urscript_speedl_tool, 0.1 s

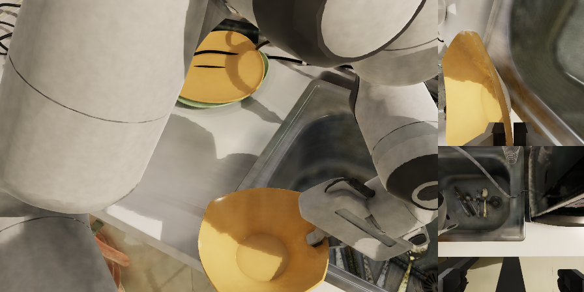R 451 379 259, 1 100 5, 86 1 -51, 78. L 160 680 422, -69 72 -3, 72 69 4, 6. Camera 733, 1 74 67, 100 -1 0

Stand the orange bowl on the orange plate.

speedl(in_tool([0.000, 0.000, 0.000, 0.00, 0.00, 0.00]), a=5) # right
rq_move(0) # right
speedl(in_tool([0.001, -0.065, -0.072, 0.29, -0.03, 0.02]), a=5) # left
rq_move(255) # left
